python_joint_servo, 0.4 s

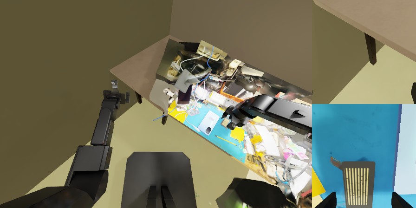R joints -35 60 69 -91 56 59 -25, 433 -401 36, 1 2 -100, 69 72 2, 55. L joints 5 -8 -1 87 0 0 -35, 601 260 78, 83 7 -55, 0 -99 -13, 99. Torso joints 40. Base. Camera 219 26 597, 50 0 -86, 0 -100 0
right.servo_j([-0.611, 1.045, 1.199, -1.584, 0.972, 1.035, -0.437])
right.gripper.move(0.055)
left.servo_j([0.083, -0.134, -0.009, 1.512, -0.001, -0.004, -0.609])
left.gripper.move(0.099)
torso.move(0.040)
base.move(0.000, 0.000, 0.000)

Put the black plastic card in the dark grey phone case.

right.servo_j([-0.607, 1.042, 1.203, -1.574, 0.974, 1.032, -0.437])
